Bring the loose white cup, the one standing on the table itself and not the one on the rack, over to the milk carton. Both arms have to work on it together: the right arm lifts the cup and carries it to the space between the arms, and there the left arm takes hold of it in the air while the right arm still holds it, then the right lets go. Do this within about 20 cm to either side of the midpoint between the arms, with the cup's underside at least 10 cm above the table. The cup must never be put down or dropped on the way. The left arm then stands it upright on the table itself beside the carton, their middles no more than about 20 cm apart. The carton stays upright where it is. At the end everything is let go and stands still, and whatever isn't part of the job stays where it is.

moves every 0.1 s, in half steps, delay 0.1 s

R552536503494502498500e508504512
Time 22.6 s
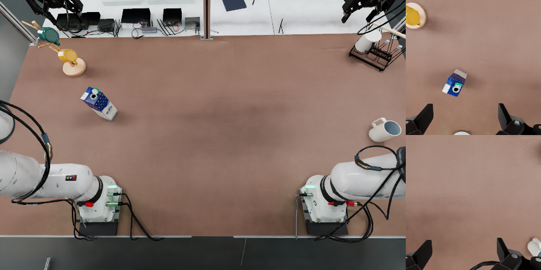C570 R637644414498600497600502505089e638591299 L379633401500600498599500510089e374590287

R684632492480508492500e531514539
R680628494482508492500e531514539
R815730445464510489500e563530565
R737676449472506491500e549524551
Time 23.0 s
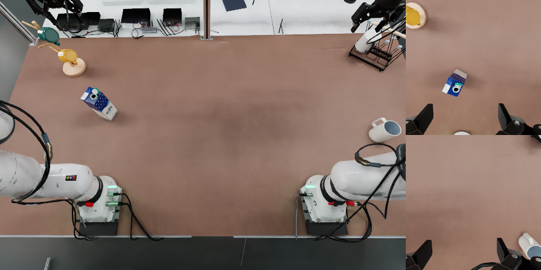C570 R652655413501600491600500501089e640592301 L379633401500600498599500510089e374590287

R825750357456508493500e579538562
R726678383468504495500e557528541
R773726286456502503500e583540542
R679652338470500503500e557528525
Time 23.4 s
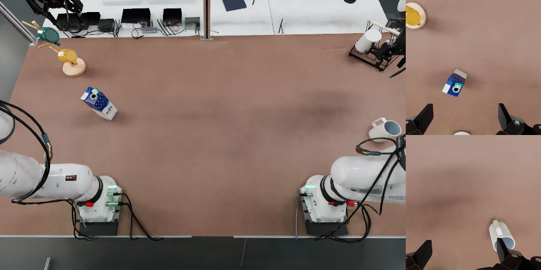C570 R697689398503596472600496495089e650597310 L379633401500600498599500510089e374590287

R685668280464498509500e572534521
R613606348476498505500e546522511
R587586362480496508500e540518507
R544544423488494504500e520508502
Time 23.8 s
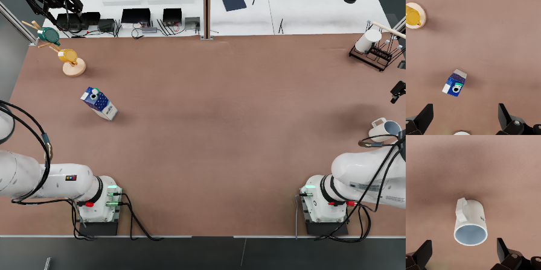C570 R728717366497588453600499492089e662603315 L379633401500600498599500510089e374590287

R521514462494494502500
R508498490498494500500
R504492500500492498500
R504492500500492498500
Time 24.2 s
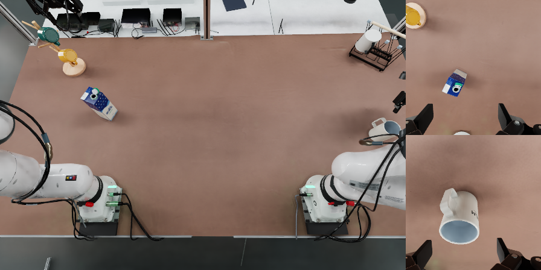C570 R732722358495586450600501492089e664604316 L379633401500600498599500510089e374590287

R504492500500494498500
R502492500
R500492498
R500492498
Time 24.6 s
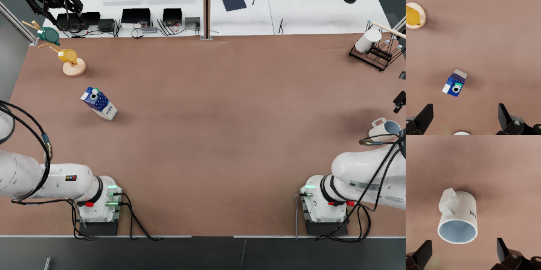C570 R732721359497586450600500494089e664604316 L379633401500600498599500510089e374590287

R498496498
R498498496
R496500496
R498502496
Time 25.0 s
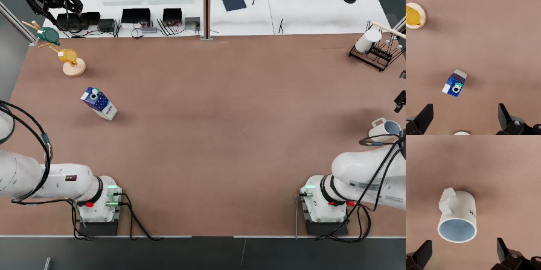C570 R732720359498587450600500495089e664604315 L379633401500600498599500510089e374590287

hold
hold
hold
hold
R506524482500500500460
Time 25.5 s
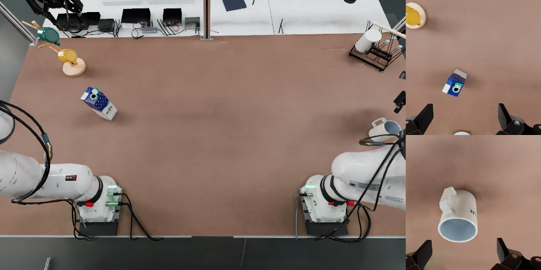C570 R732721358497586450600500495089e664604315 L379633401500600498599500510089e374590287

R511548466500500500460
R513566452500500500460
R511554460500500502473
R509552464500500502489
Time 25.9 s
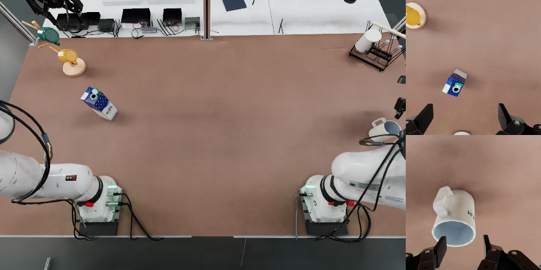C570 R733726354498587450600499495052e664604315 L379633401500600498599500510089e374590287

R509548472
R510548476
R510546478
R510542480
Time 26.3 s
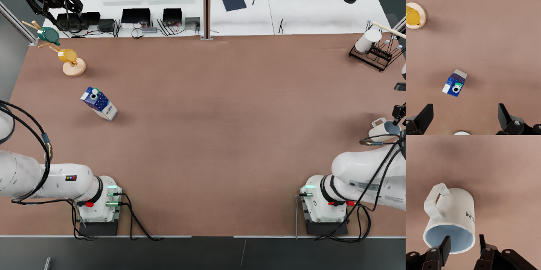C570 R733731350498587451600499495044e665604314 L379633401500600498599500510089e374590287

R510536484
R510532486
R510526490
R510524490
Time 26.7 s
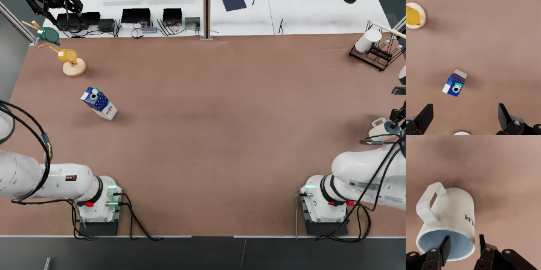C570 R733736348498587451600500496044e666605315 L379633401500600498599500510089e374590287

R512526490
R512524490
R512522492498502500495
R510518494498502500495
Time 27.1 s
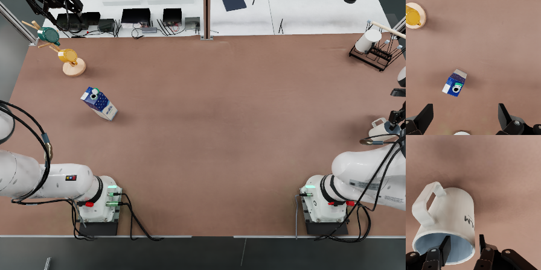C570 R733738347498587451600500496044e666605315 L379633401500600498599500510089e374590287

R510516496498502500489
R510514498500502500493
R510514498500502500488
R510514498498502500494
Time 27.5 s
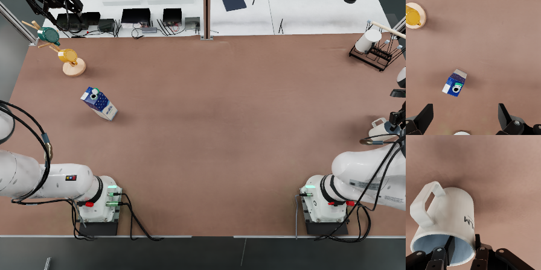C570 R733738346498587450600500496032e666605315 L379633401500600498599500510089e374590287

R510512498498502502469
R508510500498502500474
R508504504500500500475
R504502508500500500489
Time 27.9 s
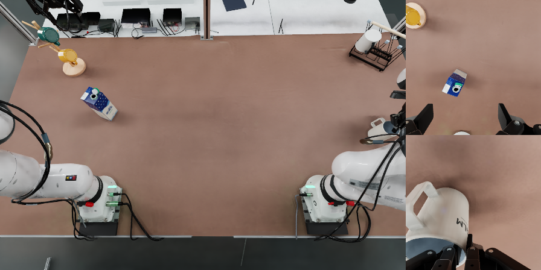C570 R734740345498587450600500495012e667606316 L379633401500600498599500510089e374590287

R502502506500500500489
R500502504500500500489
hold
hold
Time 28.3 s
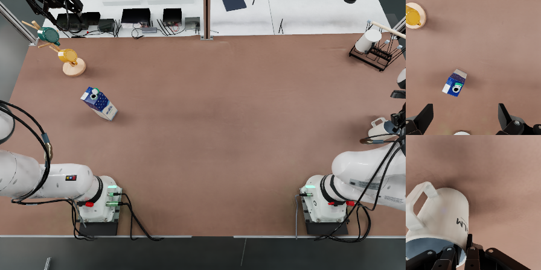C570 R734740345498587450600499495012e667606316 L379633401500600498599500510089e374590287

hold
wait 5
R494472500 L510504492500500500460
R490444500 L522508482500500500460
R474418499 L535512475502500500460
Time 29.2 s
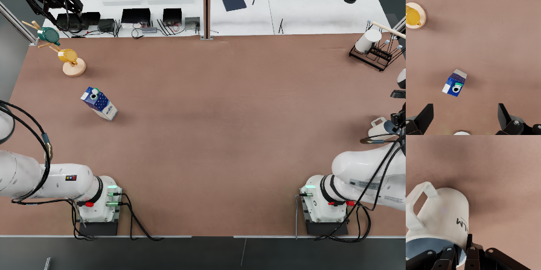C570 R734740346498587450600499495012e667606316 L379634401500600498599500510081e374589287

R460394495 L543512467502500500462
R448380493 L547512461504500500477
R452398489 L537506467506500498486
R436414485 L539508465508500498500
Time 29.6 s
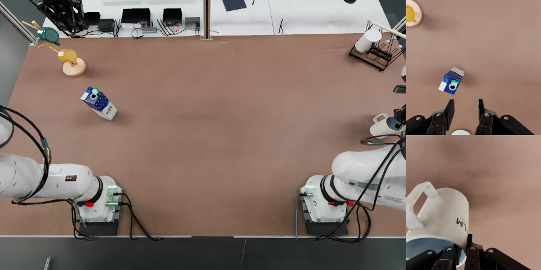C570 R731730348497586450600501496012e664603312 L384636398500600497600500508036e375589284

R420428478 L541510463508500498500
R404434476 L549514457508500498500
R418444478 L543512463508500498500
R412448478 L543512461510500496500
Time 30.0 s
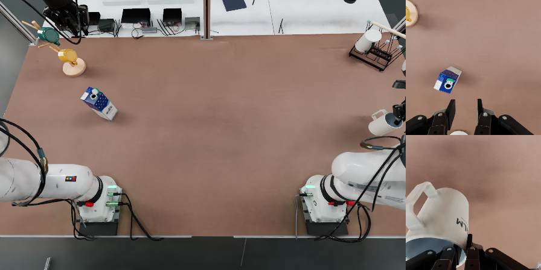C570 R723723348497586450600501495012e660598307 L388637395500600499600500507034e375588279

R408454476500504498490 L545512461512502496500
R396458476 L547514457512502496500
R412464476 L541512461510502496500
R406466478502506500490 L543512459510502496500
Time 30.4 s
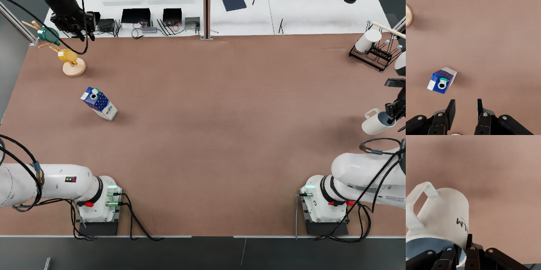C570 R711719347498586449600500496012e654594302 L394639390500600503600500504034e376588272

R400468478504508500490 L543512461512502496500
R388470480504508500490 L549514459512502496500
R402472482504508502490 L541512463510502496500
R396472482504508502490 L541512461512502496500
